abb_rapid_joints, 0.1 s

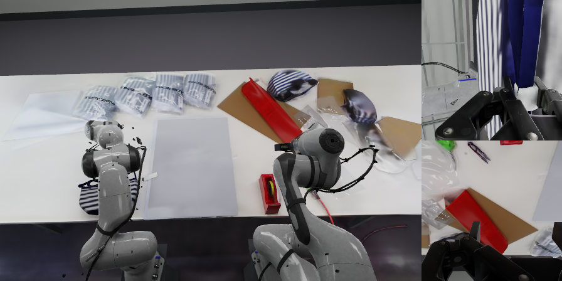R joints -4 -64 -8 -160 -4 126 -8, 347 -367 398, 49 -1 -87, 4 100 1, 89. L joints 6 62 19 -73 7 67 112, 403 531 56, -93 -1 -36, 36 0 -93, 32. Camera -153 -30 1205, 57 -1 -82, -5 -100 -2
T_ROB_R: MoveAbsJ [-4.3,-63.7,-7.8,-160.2,-3.5,126.3,-7.5], vmax, fine, tool0;
T_ROB_R: g_MoveTo 88.8;
T_ROB_L: MoveAbsJ [5.7,61.5,19.2,-72.8,7.3,67.5,112.5], vmax, fine, tool0;
T_ROB_L: g_MoveTo 31.6;

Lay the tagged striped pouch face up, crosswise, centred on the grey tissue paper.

T_ROB_L: MoveAbsJ [4.9,57.5,19.8,-78.2,7.7,69.6,112.6], vmax, fine, tool0;
T_ROB_L: g_MoveTo 0.0;
